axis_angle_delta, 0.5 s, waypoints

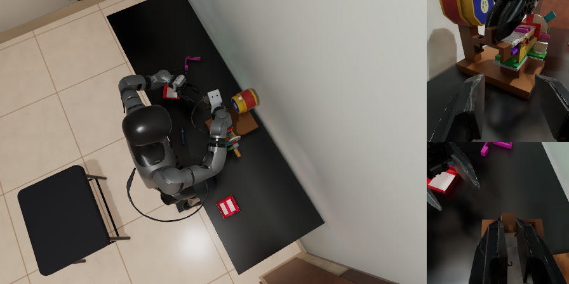R 307 141 142, 11 79 -60, 99 -11 3, 12. L 252 200 121, 54 -84 -9, -84 -54 0, 47. Camera 87 -322 1257, 12 25 -96, 90 -44 0

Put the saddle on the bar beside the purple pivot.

right position: -0.1 -0.7 -0.1; rotation: -0.04 0.66 0.75 0.4; gripper: 0.0
left position: 0.0 0.0 0.0; rotation: 0.82 0.46 0.34 0.3; gripper: 4.7
